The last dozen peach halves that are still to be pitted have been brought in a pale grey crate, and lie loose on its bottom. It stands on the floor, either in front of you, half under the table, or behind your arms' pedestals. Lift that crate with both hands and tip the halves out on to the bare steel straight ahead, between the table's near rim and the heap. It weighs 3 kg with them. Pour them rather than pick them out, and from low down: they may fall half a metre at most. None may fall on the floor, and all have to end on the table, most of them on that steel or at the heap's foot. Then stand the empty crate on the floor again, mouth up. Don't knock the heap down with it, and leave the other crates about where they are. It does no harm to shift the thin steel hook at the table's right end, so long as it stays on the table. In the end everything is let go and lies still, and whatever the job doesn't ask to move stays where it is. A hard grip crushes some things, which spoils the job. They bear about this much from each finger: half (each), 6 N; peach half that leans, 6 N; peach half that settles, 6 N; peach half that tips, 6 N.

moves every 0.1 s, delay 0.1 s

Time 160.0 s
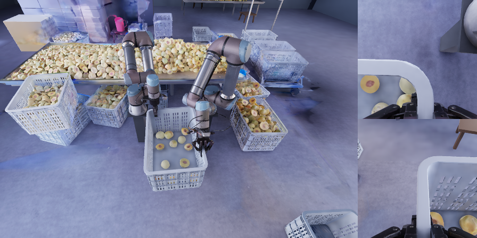C544 R545719399506584446401501490015 L465724493501600499490501600015

R493405552497503498490 L501422561497503498490
R493407554496504498490 L501423563497504498490
R492407555496504499490 L501424564497504498490
R492408558496504499490 L501425566497504499490
R492409560496504499490 L500426568497504499490
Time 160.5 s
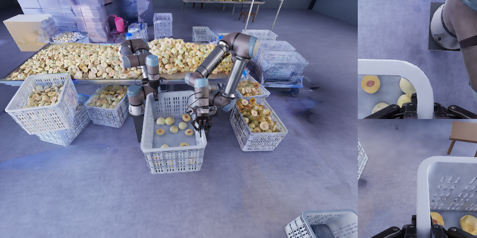C544 R542691415506582443400503494015 L466700511503600496494504600016

R491413562497504499490 L500428570497504499490
R490417564497504500490 L499430571498504499490
R490428562498503500490 L499435570499503500490
R491436560499503501490 L498440568500503501490
R491446559500503502490 L498444567501503502490
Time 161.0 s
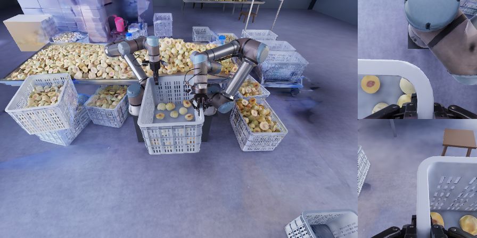C544 R538667433505581441400504497015 L466679533504600494498506600016

R491454559501503502490 L498446568502503502490
R489462563503504503490 L497445573503504503490
R488469567505504504490 L497443579505504504490
R487478570507504504490 L498442584508505504490
R487485573510504504490 L500441587510505504490
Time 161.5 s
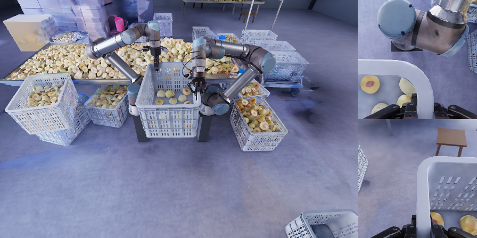C544 R535654452501582443400502501015 L466662554502600497501503600015

R489493575513505503490 L503440588513505504490
R490498576515505502490 L506440588515505503490
R494503577517506501490 L512439587518506501490
R497506578519506499490 L518438586519506500490
R502509578522507498490 L526436583522507498490
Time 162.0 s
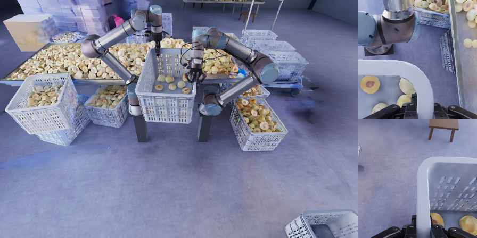C544 R530652474497589455400499506015 L467644580499599511507489599015

R507512578523508497490 L533434580523508497490
R511515578526509496490 L539432576525509496490
R513517579527510495490 L544430572527510495490
R512522584529511494490 L545428569529511494490
R511527589531512494490 L546426568531512494490
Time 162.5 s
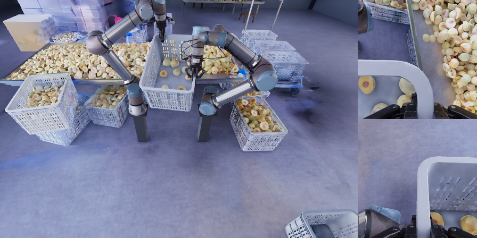C544 R532656498497598479401500515015 L477625604505594535514465593015

R502532594532514493490 L538430566532513493490
R493535597532515493490 L530434564532514492490
R481536596531516492490 L518444561531515492490
R472536595529517492490 L507453559529516491490
R467533587525516492490 L499463554525516492490
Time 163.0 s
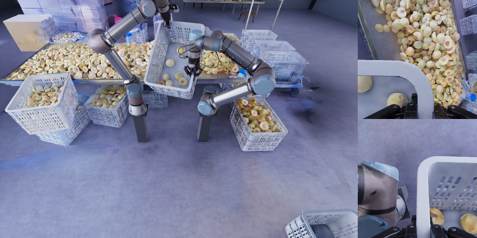C544 R531666526504599511404501528015 L487605623519577561522436574015

R466529580522516492490 L496469550522515492490
R470523568518514493490 L496476542518514493490
R474519558515513494490 L497480536515512494490
R481513543511510496490 L499485527511510496490
R487509532508508497490 L500489520508507497490
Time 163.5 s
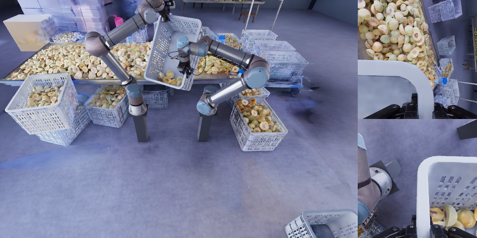C544 R522674548515594531410500543015 L487596637535561571527421555015

R492506520505505498490 L501493513505505498490
R496504511503503499490 L501496508503503499490
R499502506 L501498505
R500501503 L501499503
L501499502
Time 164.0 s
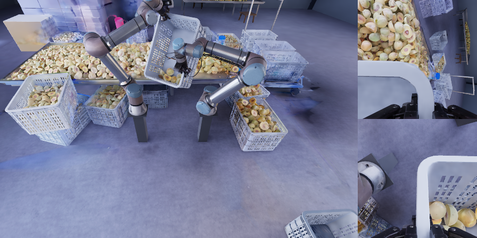C544 R519676554518592535412500547015 L487594640539556573528417549015

L501499502
L501499502
L501500501
hold
hold
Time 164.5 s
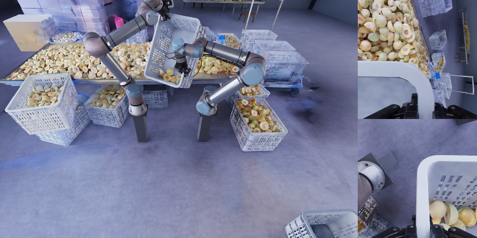C544 R519676555519592535412499548015 L487594641540556573528417549015

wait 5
R498501503500501499490 L500498502501500499490
R497502506501502499490 L500497504502501499490
R493505518504505498490 L501492511505504498490
R489507529507507498490 L501488517508507498490
R485509547511511497490 L507479527511511497490
R483511562514515497490 L513473535515515497490
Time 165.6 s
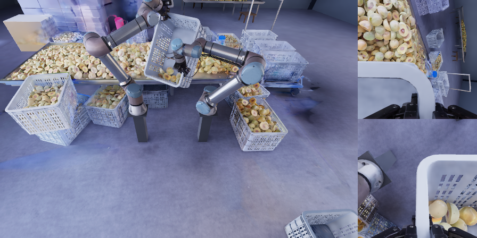C544 R518677558521591537414499551015 L488593643543553573528415545015

R485509579517519498490 L529462543517519498490
R488507592519522499490 L542454548520522499490
R494502598519524501490 L559448546520523501490
R499499600519524504490 L572446544520524503490
R503495596518523506490 L581447538518523506490
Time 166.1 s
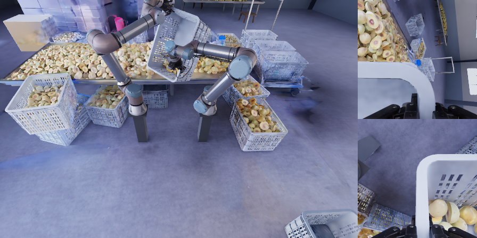C544 R513679581530583547425490566015 L498582656557540571534409524015

R506492592517522509490 L588449533517522508490
R508489589516521510490 L592453527516522510490
R510488587516521511490 L595457523515521511490
R512487587515520512490 L598462520515521512490
R514486589514520513490 L599466518514520512490
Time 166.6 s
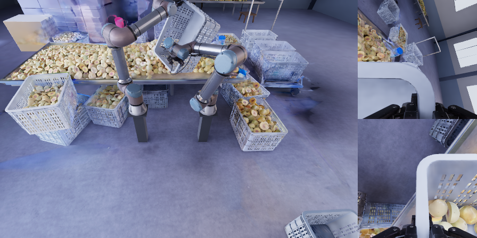C544 R515677609535577553444472578015 L524569666570535563545411499015

R519489593514520512490 L600473520514520512490
R524492598514520512490 L600479523514520511490
R532499599513519509490 L592489527512519508490
R500500500500500500490 L500500500500500500490
R500500500500500500490 L500500500
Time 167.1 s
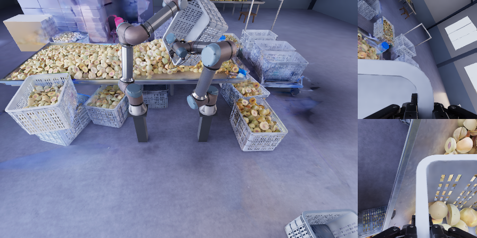C544 R520676635537575555464456583015 L546562672575534556551416482016

R491498478498497499490 L489502494
R489496474498497498490 L488500493
R492496480 L491498493
R495497488 L494496494
R497497494 L496495495
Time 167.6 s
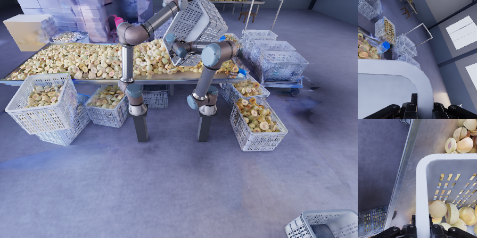C544 R519676632537575555463458583015 L545564672574536556552416484015

R499497498 L496494495
R499498500 L496494495
L497494495
L497495495
L497495496
L498495496
L498495496
L498495496
R501499502 L501495496501501499490
R502499504501500501490 L503495497501502500490
R504498511502501502490 L510493498502503500490
R506497517503502502490 L517492500503505501490
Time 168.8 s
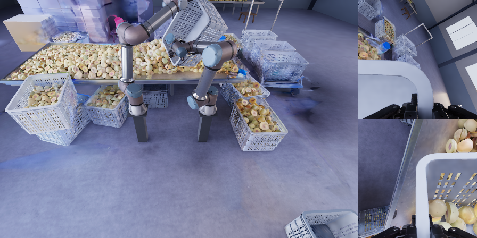C544 R518675631537575555463457583015 L544563672575535557552416484015

R510498527503504503490 L528493504504507502490
R513499534504506503490 L536494507505508503490
R518501544505507503490 L543495511506510503490
R522502551506508503490 L547496513506511503490
R528505555506508502490 L547497516506511502490
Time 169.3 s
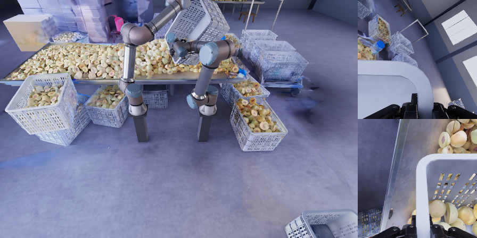C544 R522675639537574556468453582015 L552562674577535553553418477015

R533507557506508500490 L545498517506511500490
R539509556506508498490 L540498518506511498490
R543510554505507496490 L535497517506510496490
R548510551505507494490 L529494515506510494490
R551509548506506492490 L524491513506509492490
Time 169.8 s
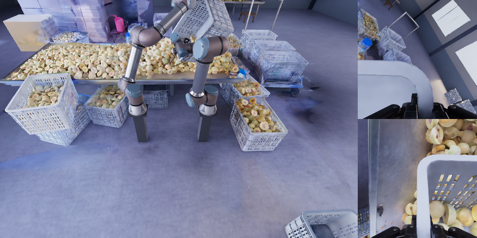C544 R531677655542570557474449582015 L566562681583531547550420466015

R555507545506506490490 L518489510506508490490
R557506542506506489490 L514487507506507489490
R559505538506506488490 L509487505506507487490
R560504536506506487490 L506486504506506486490
R561503533506506486490 L502487502506506485490
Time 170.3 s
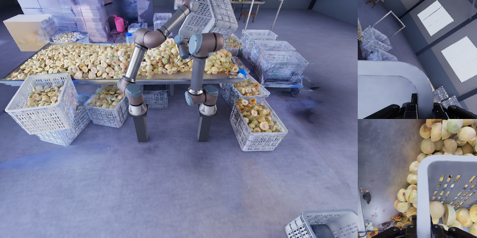C544 R547679669553562558474446580015 L571560685589520542539418457015

R561503530505505485490 L499489501506506485490
R561505526505505484490 L494492499506505484490
R561506523505505483490 L490496498505505484490
R553510515504504484490 L483503495504504484490
R546514508503503484490 L478509492503503485490
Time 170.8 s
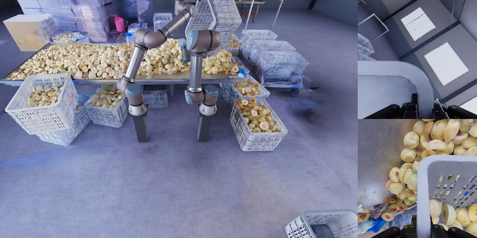C544 R565680678564549559470446578015 L571558686592503538523416451015

R532516501502501487490 L473513488502502487490
R520518495501500489490 L471516486501501489490
R510519492501499491490 L469518485501500491490
R503519491501499492490 L467518483501499492490
R497518491501498493490 L463517482501498492490
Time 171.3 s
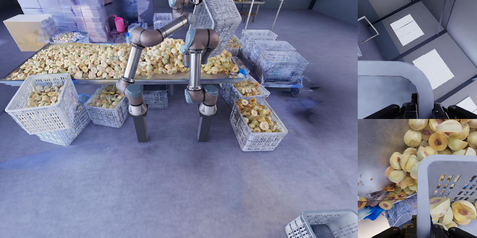C544 R574685679571539559464449578015 L564563684593491537512415449015

R493517492501497493490 L460516481502498492490
R490515494502497493490 L456515479502497492490
R488513496503496492490 L453513478503497492490
R487509499504496492490 L451510477504496492490
R487506502505496492490 L450508477505496492490
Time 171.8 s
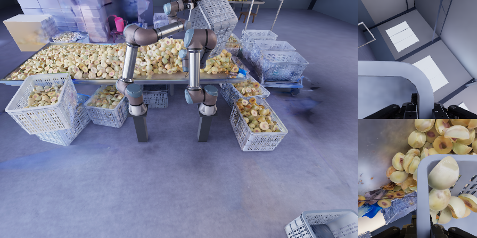C544 R571690677572533562458450576015 L552569680590482539506415447015

R487503505505496491490 L450505477505496492490
R488499508506496491490 L450503477506496491490
R488496511506495491490 L450501477506496491490
R489493513506495491490 L450500477507496490490
R490491515507495491490 L450499478507496490490
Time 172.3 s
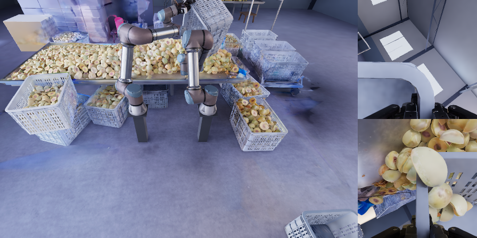C544 R567690679571523566450450571015 L537572674587473542502418443015

R490490516507495490490 L450499479507495490490
R491488517507495490490 L450499480507495490490
R491486518506495489490 L450499481507495489490
R491485518506495489490 L450499482507495489490
R492484519506495489490 L450499483506495488490
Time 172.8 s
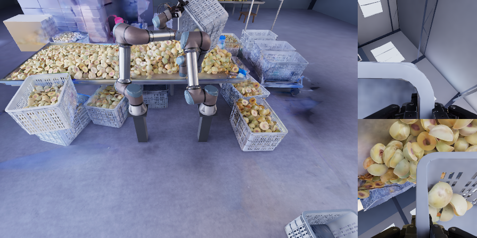C544 R564687684569511571441451564015 L523573669581461544497422438016

R492482520506495489490 L450500484506495488490
R492481520506495488490 L449501484506495488490
R493480520505495488490 L449502485506496488490
R494479521505495487490 L449503486506496488490
R494479521505495487490 L449504487506496487490
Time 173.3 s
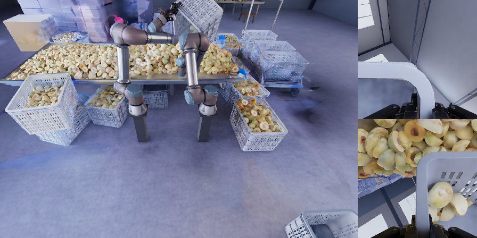C544 R561681690566498575432455558015 L508574665573449546491427433016

R494478521505495487490 L449506487506496487490
R494477521505496487490 L450507488506496486490
R494477521505496486490 L450508489506496486490
R495476521505497486490 L450510490506496486490
R494476520505497486490 L450511491506496486490
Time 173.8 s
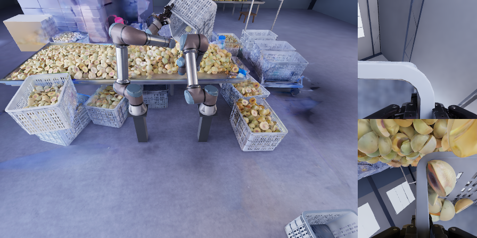C544 R559674696561485578424461552015 L493577663563438546485432428016

R494476520505497486490 L451513491506497486490
R494476520505497486490 L451515491506497486490
R494476519505498486490 L453516492506497486490
R494476519505498487490 L455516493506498487490
R495479517505499488490 L459516494505498488490
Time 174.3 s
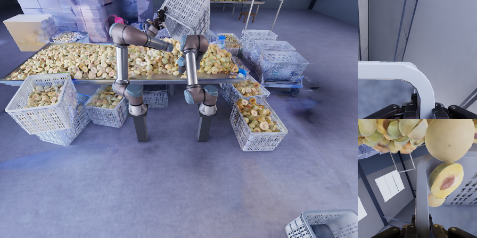C544 R556667702555472579417470547015 L479581660552427544478439424016

R495481515504499489490 L463515495505499489490
R496484513504499491490 L469513496504499491490
R498487511503500492490 L474511497504499492490
R499491508502500494490 L481508497503499494490
R500494506501500495490 L486506498502499495490
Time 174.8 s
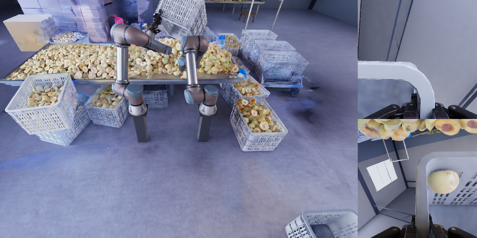C544 R554660706550463578413476544015 L469586659543420541474446420016

R502497504501500497490 L491503498501500497490
R502499503 L494501499
R503501502 L496500499
R503501502 L497499499
R504502501 L498499499
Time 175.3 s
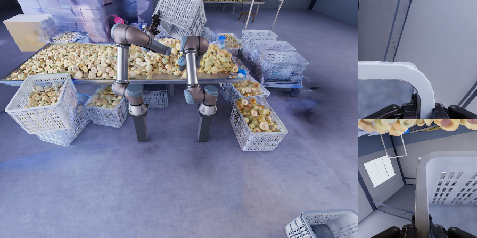C544 R553659707548460578412478543015 L466587659541418540472447420016

R504502501 L499499499
R504502501 L499498499
R504502501 L499498499
R504502501 L499498499
R504502501 L499498499
R504502501 L499498499
R504502501 L499498499
R504502501 L499498499
R504501499498501500490 L500495498
R504499497 L501491497499500500490
R505493489496501501490 L505479493497499501490
R506486481494500502490 L508468489495499502490
R506479467490500504490 L513450484491498503490
R505475454487499505490 L516436480488498505490
R502475433480498507490 L519423476481497507490
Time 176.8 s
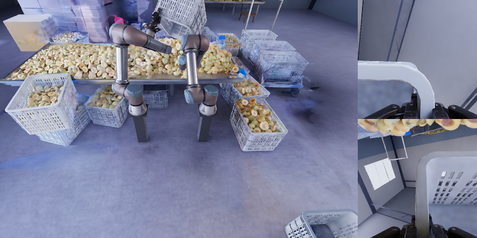C544 R554656703549464580413479544016 L468581658542420544474443422016

R499478415475497508490 L521414474476496509490
R493488402470496509490 L519421477471496510490
R489497394467496509490 L517430480469495510490
R485508391466495509490 L513447484467494510490
R482515390466495509490 L510460486467494510490
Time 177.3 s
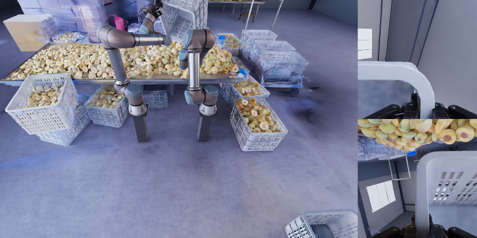C544 R552649679547490588413483545016 L475558652546438564482424438016

R481519394468495508490 L508475489469494509490
R480522399469495508490 L506485490470495509490
R481523404471495508490 L505495491472495508490
R482523408473496507490 L505501492474495508490
R484523411474496507490 L506507491475495507490
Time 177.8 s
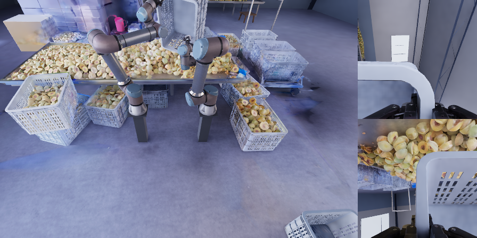C544 R545653649541524588411490545016 L478551650546466582494406465016

R485522413475496507490 L506511491476495507490
R486522412475496507490 L507515490476496508490
R487521411476496508490 L507518490476496508490
R488520406475496508490 L508523488475496508490
R489519402474496508490 L509526486475495509490
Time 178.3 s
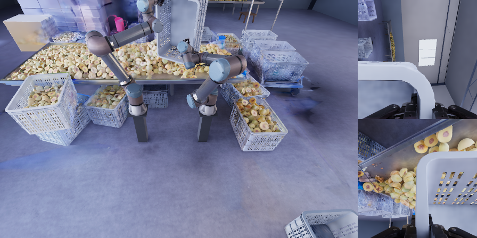C544 R540659623535549580410494543016 L480555647543493590503400491016

R491518396473495509490 L511532483474495509490
R493516391472495509490 L512536480473495510490
R496514388472495509490 L514540476473495510490
R499511387472495509490 L515543472473494510490
R502508386472495509490 L515546468473494509490
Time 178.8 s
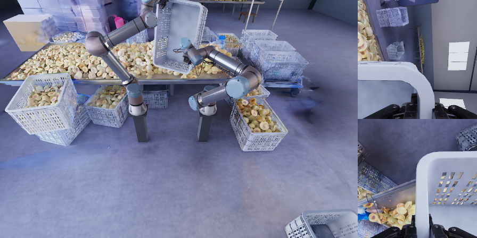C544 R536664593525572564408497539016 L484565643538522590512402519016

R505505386472495508490 L515548465473494509490
R506501386472495508490 L514551463473494509490
R507499386472495508490 L513553461472494509490
R506495387471494508490 L510558459471493509490
R505492387470494509490 L506561457470493510490
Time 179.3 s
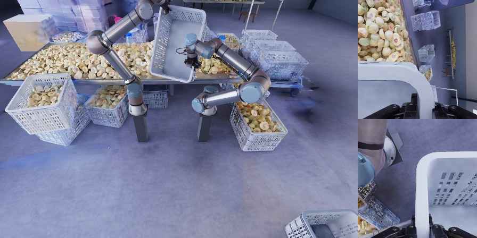C544 R536666559514590542406499534016 L489579633530549582518413546016

R501488387469493509490 L498566455469492510490
R498484387467492509490 L492571453467491510490
R493479389466491509490 L483578450465491510490
R490476391464490509490 L475583447464490510490
R488475397464490509490 L468587443464490510490
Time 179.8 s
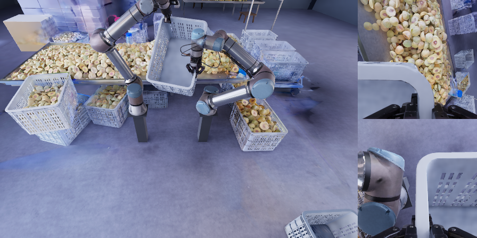C544 R536662526503599511404500527015 L489599620518576563520434573015

R488475402465490508490 L464589439465490509490
R489479410468491507490 L462588435467490508490
R491482416470491506490 L462587432469491507490
R495488422473491505490 L463584428472491506490
R498492426475491504490 L465582425474491505490
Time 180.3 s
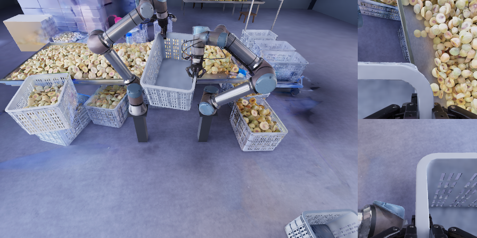C544 R533656497496597476401500517015 L479625603507594535516465592015

R503498429477490503490 L468579421476491504490
R506503431479490502490 L470577418478490504490
R513508433481490501490 L474574415481490503490
R519511435483489501490 L477572412483490503490
R526516437486489501490 L482569409485489502490
